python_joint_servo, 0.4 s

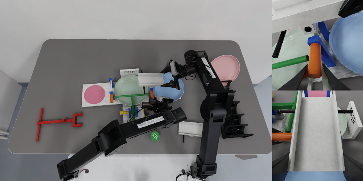R joints 2 134 120 -78 -57 -95, 446 -137 126, -10 80 -59, 99 11 -2, 68. L joints -66 142 117 -54 -62 -50, 354 -85 86, 84 30 -46, 9 -90 -42, 16. Camera 16 7 896, 43 -1 -90, 1 -100 1
right.servo_j([0.028, 2.340, 2.095, -1.366, -0.992, -1.653])
right.gripper.move(0.068)
left.servo_j([-1.148, 2.470, 2.044, -0.946, -1.088, -0.878])
left.gripper.move(0.016)

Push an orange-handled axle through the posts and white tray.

right.gripper.move(0.027)
left.servo_j([-1.167, 2.459, 2.042, -0.965, -1.088, -0.921])
left.gripper.move(0.000)
